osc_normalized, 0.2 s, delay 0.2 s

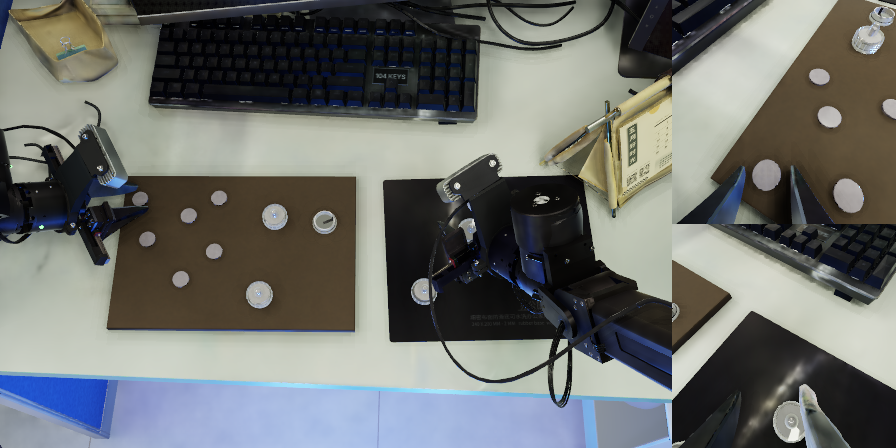R 369 -122 52, 63 44 -64, 57 -82 -1, 42. L 402 281 23, 39 -68 -62, -86 -51 1, 32. Camera 23 -9 861, 38 4 -92, 3 -100 -3

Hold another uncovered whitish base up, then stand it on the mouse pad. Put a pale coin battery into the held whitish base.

[0.009, 0.182, -0.007, 0.007, -0.006, 0.203, 0.03, 0.000, 0.000, 0.000, 0.000, 0.000, 0.000, 0.26]
